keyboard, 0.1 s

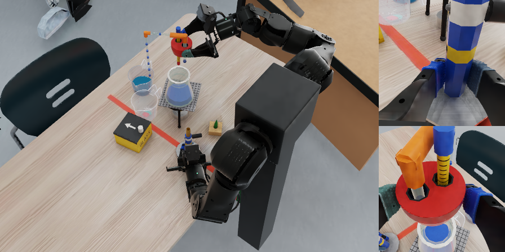R -12 867 872, -91 36 -20, -22 -2 98, 62. L 3 1171 712, -16 19 97, 99 -1 16, 21. Camera 1206, 1 83 56, 100 -1 0

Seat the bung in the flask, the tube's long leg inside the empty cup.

R> f2 x40 L> x21
